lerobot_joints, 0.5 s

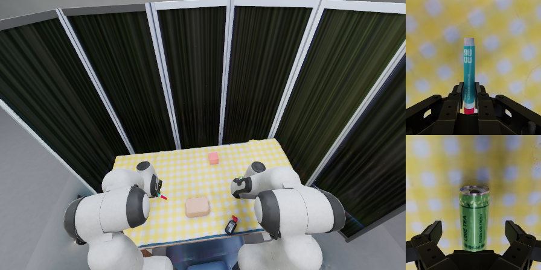R joints -15 0 10 -158 3 168 128, 430 -293 99, 16 -1 -99, 3 100 0, 85. L joints 4 8 1 -148 -1 155 -99, 445 290 78, 0 0 -100, 87 -50 0, 15. Camera -71 -7 1138, 70 -2 -72, -7 -100 -3
{"right_j1.pos": -15.0, "right_j2.pos": 0.2, "right_j3.pos": 9.7, "right_j4.pos": -157.8, "right_j5.pos": 3.0, "right_j6.pos": 167.5, "right_j7.pos": 128.2, "right_grip.pos": 100, "left_j1.pos": 4.4, "left_j2.pos": 7.7, "left_j3.pos": 0.9, "left_j4.pos": -147.7, "left_j5.pos": -1.0, "left_j6.pos": 155.3, "left_j7.pos": -99.0, "left_grip.pos": 18}

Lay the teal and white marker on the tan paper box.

{"right_j1.pos": -15.0, "right_j2.pos": 0.2, "right_j3.pos": 9.7, "right_j4.pos": -157.8, "right_j5.pos": 3.0, "right_j6.pos": 167.5, "right_j7.pos": 128.2, "right_grip.pos": 100, "left_j1.pos": 4.0, "left_j2.pos": 3.3, "left_j3.pos": 1.3, "left_j4.pos": -149.2, "left_j5.pos": -0.4, "left_j6.pos": 152.3, "left_j7.pos": -99.3, "left_grip.pos": 3}
